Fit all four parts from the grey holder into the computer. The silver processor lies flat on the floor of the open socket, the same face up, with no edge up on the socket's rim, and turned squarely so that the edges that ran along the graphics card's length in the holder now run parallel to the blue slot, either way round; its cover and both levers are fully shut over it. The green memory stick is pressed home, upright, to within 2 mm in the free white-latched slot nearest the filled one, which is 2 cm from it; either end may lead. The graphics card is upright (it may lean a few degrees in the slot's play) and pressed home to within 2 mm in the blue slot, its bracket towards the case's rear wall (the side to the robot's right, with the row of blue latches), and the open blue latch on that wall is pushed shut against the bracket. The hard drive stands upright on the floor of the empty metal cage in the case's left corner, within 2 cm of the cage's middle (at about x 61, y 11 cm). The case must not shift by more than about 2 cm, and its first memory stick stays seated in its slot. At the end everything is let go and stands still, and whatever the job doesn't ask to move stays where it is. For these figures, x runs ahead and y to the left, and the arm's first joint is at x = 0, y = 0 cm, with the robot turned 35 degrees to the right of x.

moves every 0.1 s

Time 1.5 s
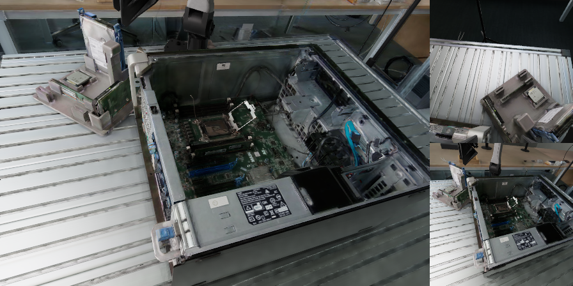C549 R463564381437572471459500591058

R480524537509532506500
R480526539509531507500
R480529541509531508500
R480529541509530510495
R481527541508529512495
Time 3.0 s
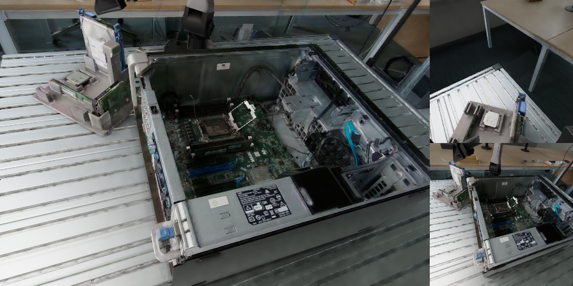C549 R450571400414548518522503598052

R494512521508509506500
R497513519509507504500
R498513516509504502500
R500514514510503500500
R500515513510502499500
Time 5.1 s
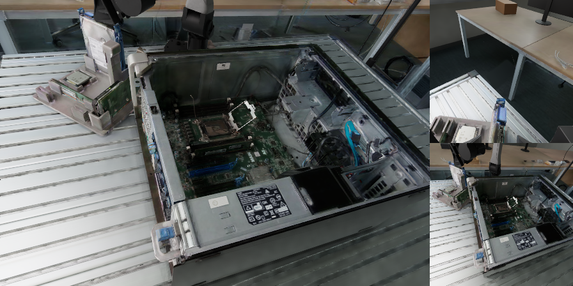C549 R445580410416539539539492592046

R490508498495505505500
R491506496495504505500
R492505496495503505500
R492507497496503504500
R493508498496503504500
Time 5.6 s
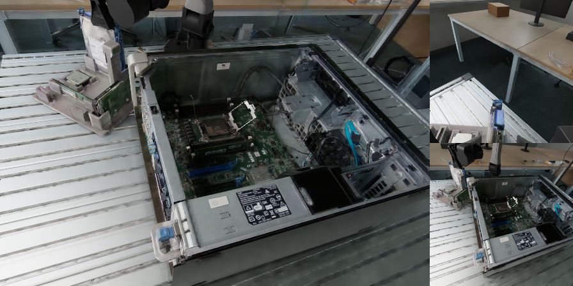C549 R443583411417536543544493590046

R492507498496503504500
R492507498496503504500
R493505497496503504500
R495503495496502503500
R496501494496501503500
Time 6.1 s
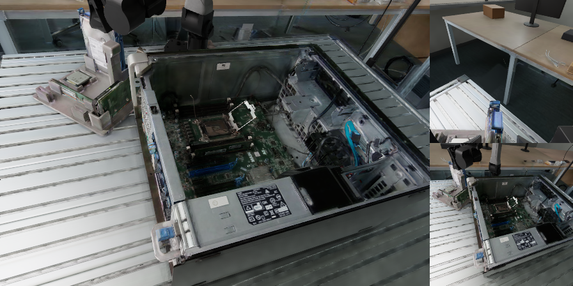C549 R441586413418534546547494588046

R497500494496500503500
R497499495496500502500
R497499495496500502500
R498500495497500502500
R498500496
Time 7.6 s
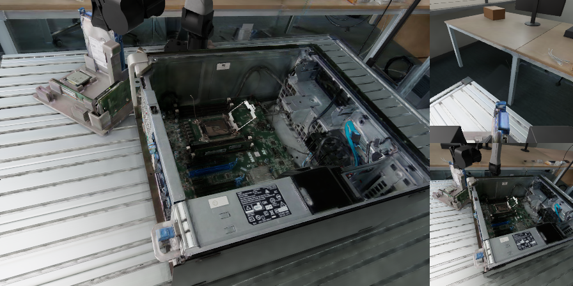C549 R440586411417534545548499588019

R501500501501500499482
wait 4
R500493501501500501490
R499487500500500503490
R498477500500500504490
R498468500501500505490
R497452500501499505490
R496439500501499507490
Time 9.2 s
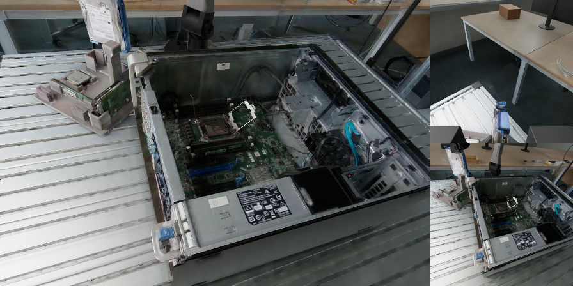C549 R442563412414540531532495595019

R493426487497473505490
R494432480496471505490
R495436475495471506490
R497442468494470507490
R500445462492470507490
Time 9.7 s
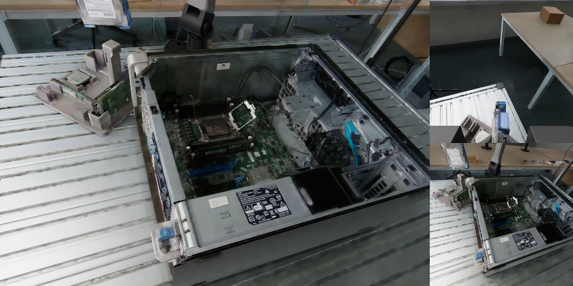C549 R442550405411545502498492600019

R503448457490470508490
R506449454489470508490
R509450450488470509490
R512452446488470508490
R516454442488469508490
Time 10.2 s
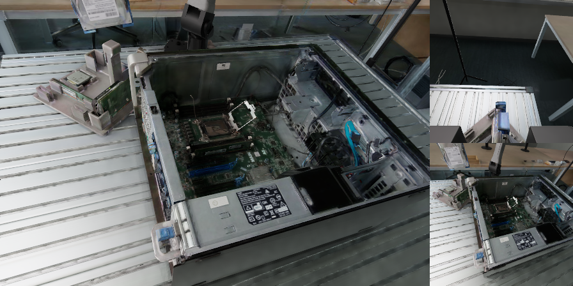C549 R446546391418549472464493593019

R518456441487470508490
R513457454486477508490
R514456455486478508490
R516454454485477508490
R514453458484480509490
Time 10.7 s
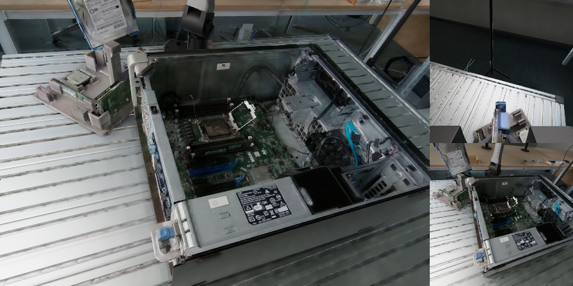C549 R452546378431553451439494579019

R519452455484479508490
R522451453484477508490
R518451458484480508490
R522451457483479507490
R525450456483477507490
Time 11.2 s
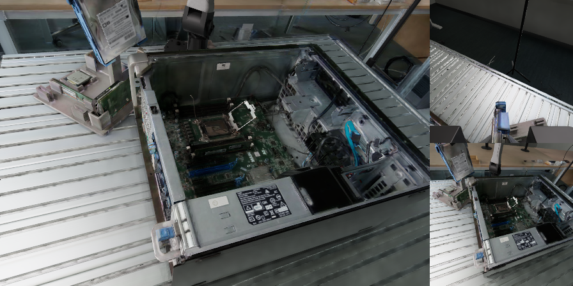C549 R460545367445554436423496563018

R522449460483480507490
R526448457483478507490
R534447453481475505490
R532448458480478503490
R527450466480482503490
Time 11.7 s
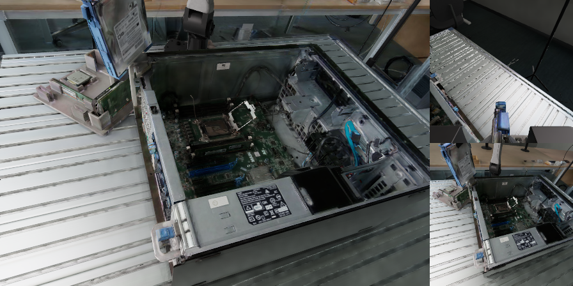C549 R469544356462555425410498544018

R526452468482482504490
R529450463483480505490
R529449464483480506490
R535449464483478505490
R538450465484477505490
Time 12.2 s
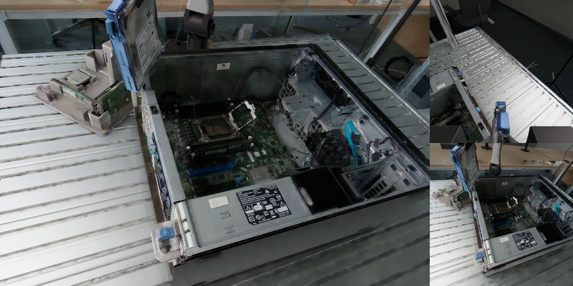C549 R478542347478554419404500526018

R534451468484479504490
R538453469485477504490
R541456472486476503490
R538457475486479503490
R543458476486477502490
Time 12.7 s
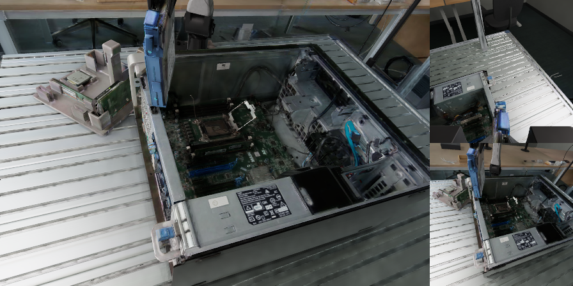C549 R490540337498554416400502503018

R546459477487476502490
R542459479487478502490
R545460480486477502490
R547461481486476501490
R543462484486478501490
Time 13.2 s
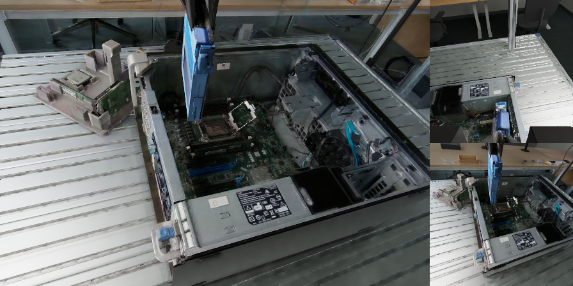C549 R504539330519554418402503480018

R547462483485477500490
R549462485485476499490
R545462487485478499490
R548461487484476498490
R551462488483475498490
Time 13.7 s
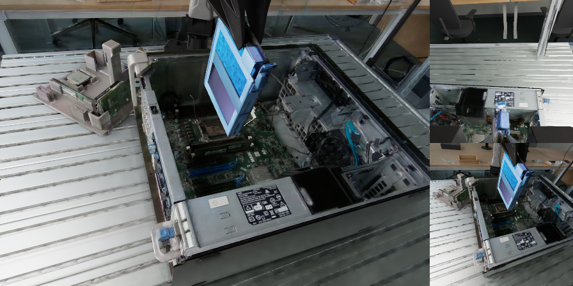C549 R518539325539553424410506458018

R545462490483477498490
R549463491482476497490
R552462491482475496490
R546461492481478496490
R549460493480476495490
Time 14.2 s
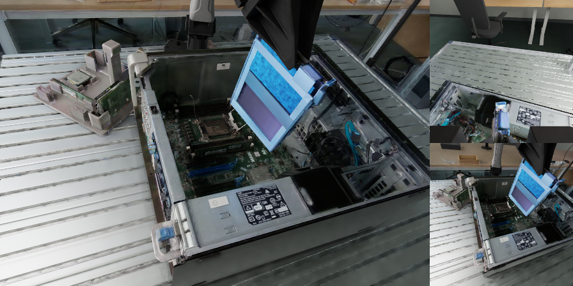C549 R533541321557550434422508438018

R552460495479474494490
R544457493478478494490
R548457494476476492490
R551456495475474491490
R542454495475478492490
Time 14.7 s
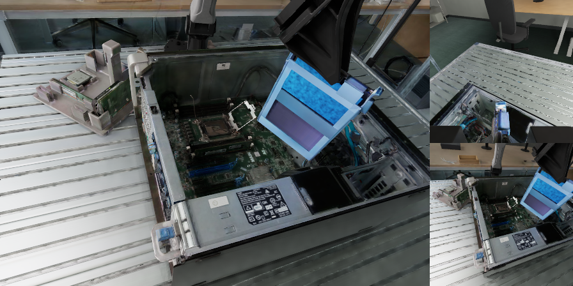C549 R547543320573543447438509422018

R545454495473476491490
R548454498472474490490
R553452500470471489490
R556453502468469488490
R556454507468468487490
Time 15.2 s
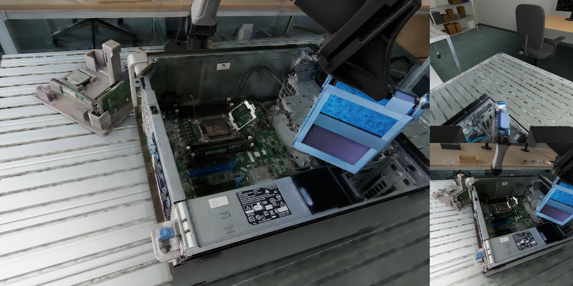C549 R561544318587532464460505408018

R553455510468468486490
R548458512469469486490
R543462512471471487490
R537466511473475488490
R527473507478481490490
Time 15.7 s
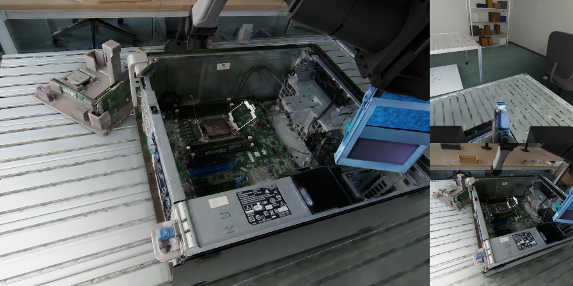C549 R575543320598517486486495401018

R519479504483487492490
R513482501486490494490
R510483500488492494490
R509480501488493495490
R508479501488494495490
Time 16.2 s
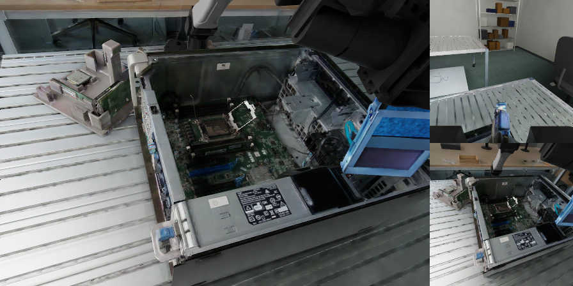C549 R577545319599514492492494400018

R508482500489495495490
R507484499490495495490
R507484499490495495490
R507484500490495496490
R506484500490496496490
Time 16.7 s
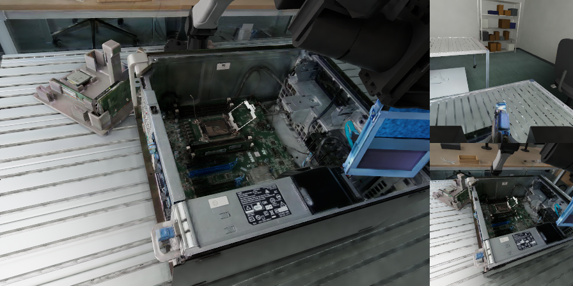C549 R578545319599513493493494400018

R506484500491496496490
R506484500491496496490
R506485500491496496490
R505485500491496497490
R504485500491497497490
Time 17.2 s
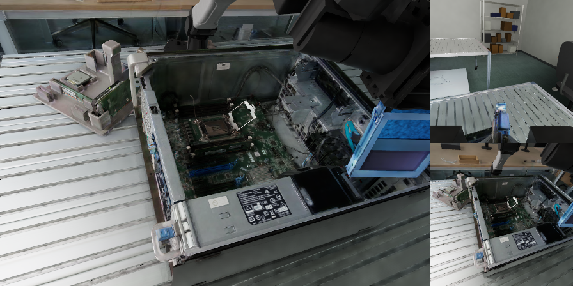C549 R579545318599511495495492400018

R504486501492498498490
R503486503494499498490
R502486504495499499490
R501488504496499499490
R500490505
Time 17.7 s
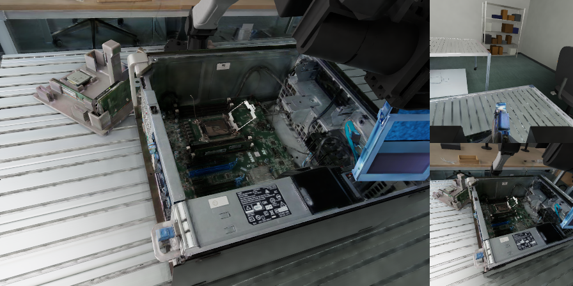C549 R579544318599510495496489401018

R500490504
R499491503
R499491503
R499491499500500498490
R499491496503500495490
R499491492505500494490
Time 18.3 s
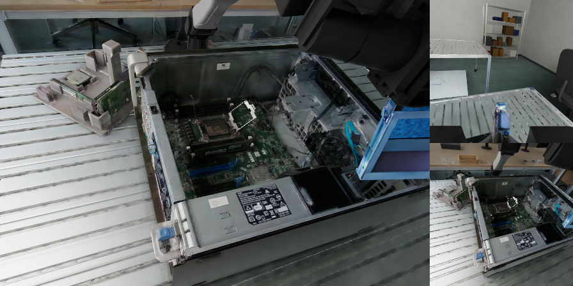C549 R580542318600507496497488401018

R498496489508500493490
R497509488511500495490
R497522486512501497490
R497534483514501500490
R496544479516503501490
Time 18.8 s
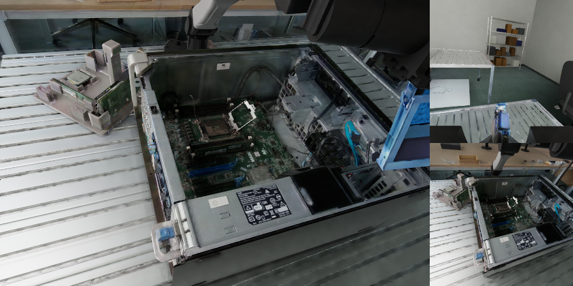C549 R581536319600501500500488401018

R496546478516503502490
R495542479514504502490
R493535481512504501490
R491528483510505501490
R488526483509505501490
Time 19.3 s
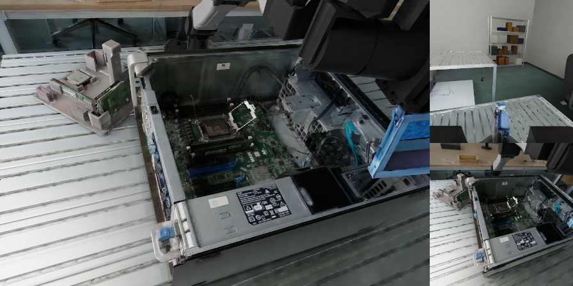C549 R582541317600501501501494400018

R486528482510505501490
R483529483510504502490
R482529483510504502490
R484530484510504502490
R486530485509504503490
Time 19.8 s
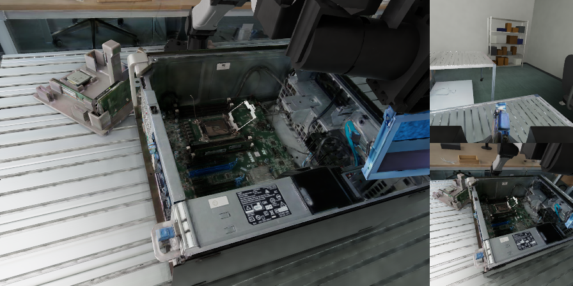C549 R578541315600500501501493400018

R491530489508504504490
R495531492506504506490
R498530495504505507490
R501526498502505508490
R501524498501506509490
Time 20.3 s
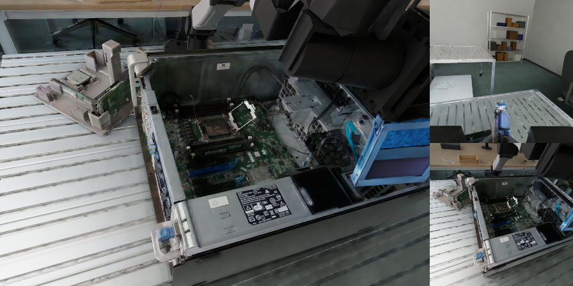C549 R577546315600505500500492400018

R504519501499506509490
R507518503498505510490
R508521503499505510490
R507520503500505510490
R506523501500505510490
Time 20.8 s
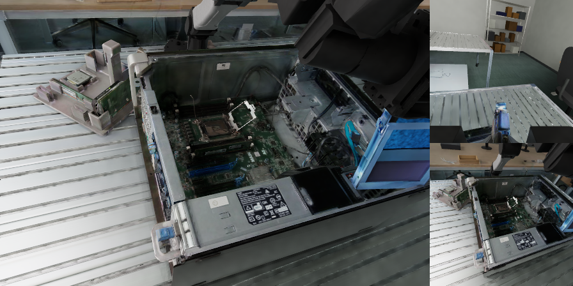C549 R581548318599513498500484401018

R505525499502505510490
R505528497503505510490
R505532495505505508490
R504538492506504507490
R502543489508504507490
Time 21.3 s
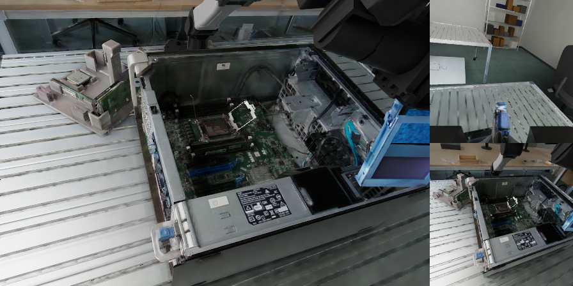C549 R584547320598517496499480402018

R500542488508504506490
R499543487508504506490
R500545486509504506490
R500547485509504506490
R501549485510504506490
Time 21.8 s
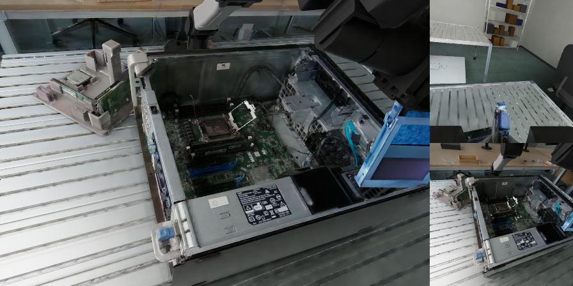C549 R584548319598518496499480402018

R501549485510504506490
R501549485509504506490
R501549485509504506490
R501549485509504506490
R501549485509504506490
R500549485509504506490
R500548485509504506490
R501547487509503505490
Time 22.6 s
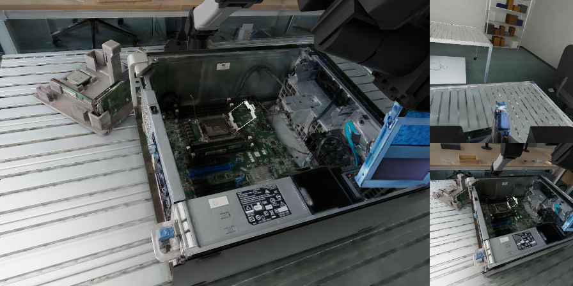C549 R584548319598517496500480402018

R501547487509503505490
R501547487509504506490
R501547487509504506490
R498535489509503503490
R496524491508503501490
R494512493508502498490
R491501495507502496490
R490489499506502495490
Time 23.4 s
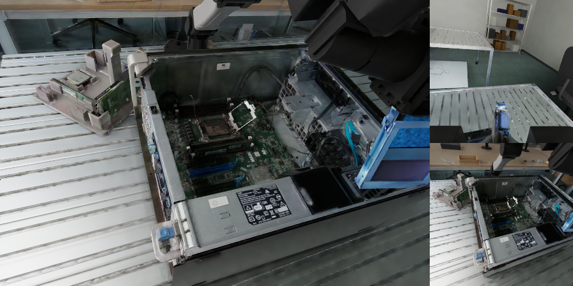C549 R583548318599514498500483401018

R490478502504502494490
R486469501506502492490
R483460502508501489490
R487462505506500490490
R491462510503498492490
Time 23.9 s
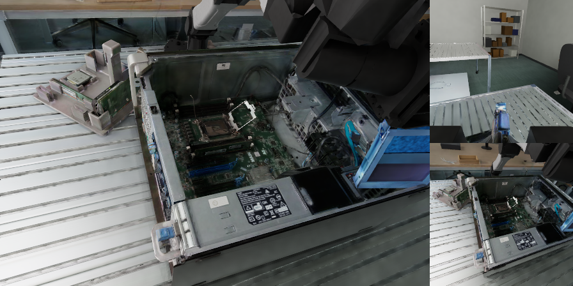C549 R581548315600507495496495400018

R494464512500498495490
R493467512499498496490
R493473510499498497490
R493475510499498497490
R494476510499498497490
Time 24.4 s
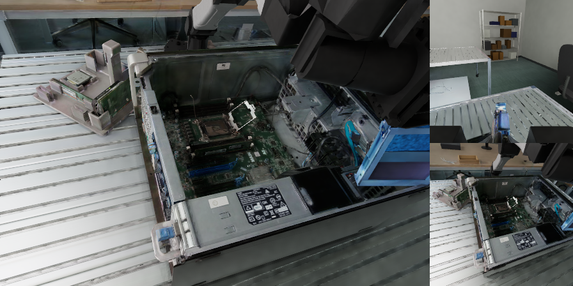C549 R581547314600505495495498400018

R494476510498498497490
R494478510498498498490
R494479511498498498490
R494480511
R495481511
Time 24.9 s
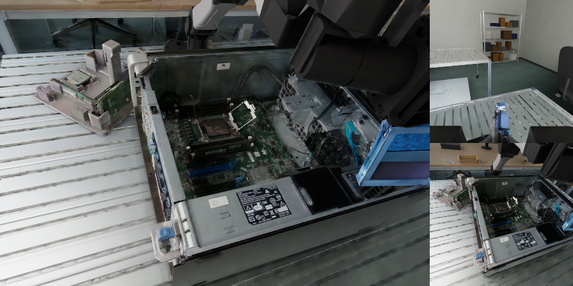C549 R580546314600504496496497400018

R496480511
R497480510
R497484507
R499492502
R500501497
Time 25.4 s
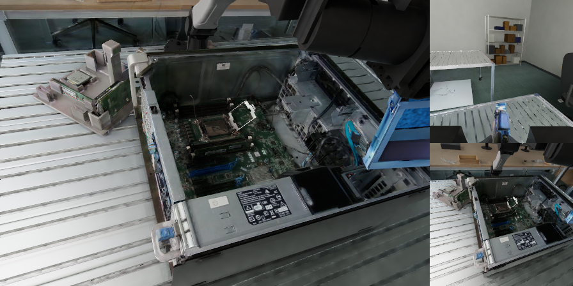C549 R579538319600502498499494400018

R501509494
R500512493503501501490
R501511493503501501490
R501511494503501501490
R501511494
R501510494
R501510494
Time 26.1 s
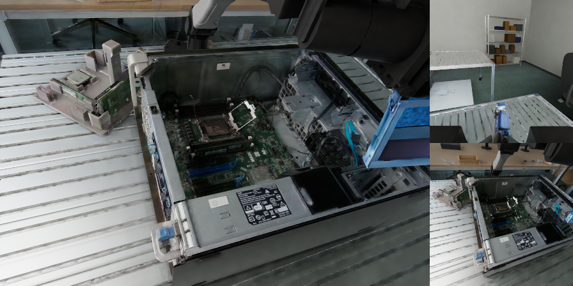C549 R579538319600502499499495400018

R501509495
R501508496
R500504497
R500501498
hold
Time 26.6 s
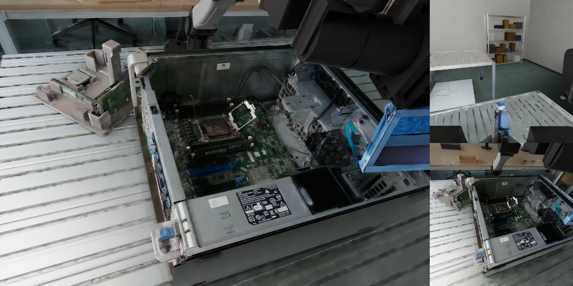C549 R580541317600503499499498400018

R500497500
R500497500
R499503499499501501490
R499510497500501502490
R499515495502501502490
R500517494504500502490
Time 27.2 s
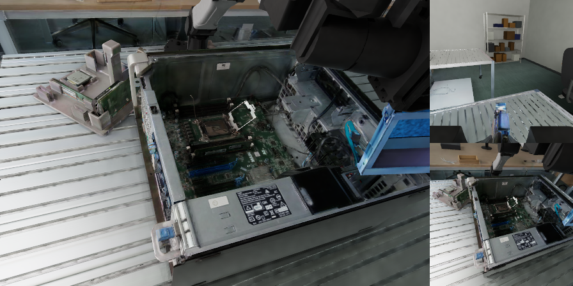C549 R580543317600504498498498400018

R500518493505500501490
R500517494505500501490
R498513496505500501490
R496509498504500500490
R494509498504499500490
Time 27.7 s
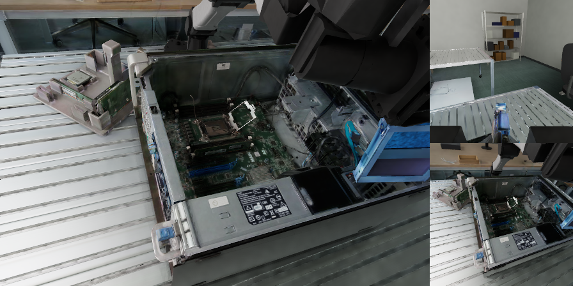C549 R580546315600505497497500400018

R491508498504499500490
R488508497504499500490
R486508498503499500490
R487506500
R490506504501497501490
